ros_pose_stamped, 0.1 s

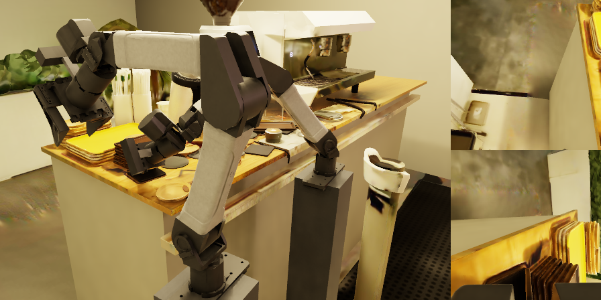R 430 53 63, 85 11 -51, 52 -15 84, 5. L 341 311 233, 77 0 -64, 0 -100 0, 74. Camera -338 736 481, 53 -77 -36, -82 -57 0
right_pose: {position: {x: 0.4296, y: 0.0533, z: 0.0626}, orientation: {x: 0.640, y: 0.588, z: 0.405, w: 0.283}}
right_gripper: {position: 0.0054}
left_pose: {position: {x: 0.3411, y: 0.3107, z: 0.2332}, orientation: {x: 0.905, y: 0.001, z: 0.425, w: 0.001}}
left_gripper: {position: 0.0740}

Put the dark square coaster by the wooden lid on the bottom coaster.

right_pose: {position: {x: 0.4264, y: 0.0555, z: 0.0553}, orientation: {x: 0.639, y: 0.587, z: 0.407, w: 0.284}}
right_gripper: {position: 0.0388}
left_pose: {position: {x: 0.3411, y: 0.3107, z: 0.2329}, orientation: {x: 0.905, y: 0.001, z: 0.424, w: 0.001}}
